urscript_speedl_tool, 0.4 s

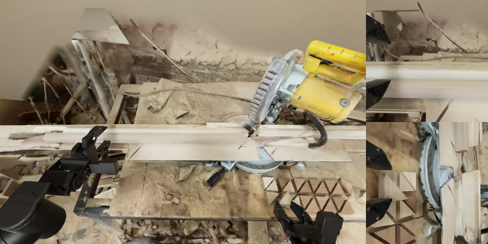R 367 672 177, 5 57 82, 100 1 -7, 49. L -303 562 406, 10 40 91, 0 92 -40, 61. Camera 749, 0 77 64, 100 0 0

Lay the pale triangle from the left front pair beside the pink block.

speedl(in_tool([0.003, -0.071, -0.006, 0.11, 0.00, -0.07]), a=5) # right
rq_move(171) # right
speedl(in_tool([0.000, 0.000, 0.000, 0.00, 0.00, 0.00]), a=5) # left
rq_move(108) # left
